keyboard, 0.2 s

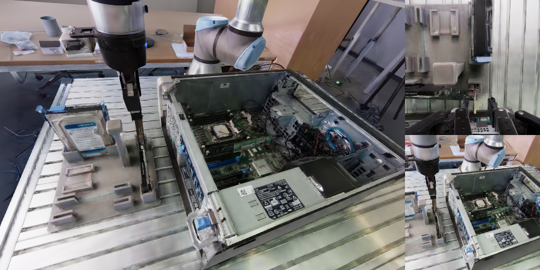R -125 274 326, 0 100 0, -30 0 95, 29. Camera 416, 9 72 69, 99 -12 0

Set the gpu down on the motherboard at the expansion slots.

> d1 f10 x1
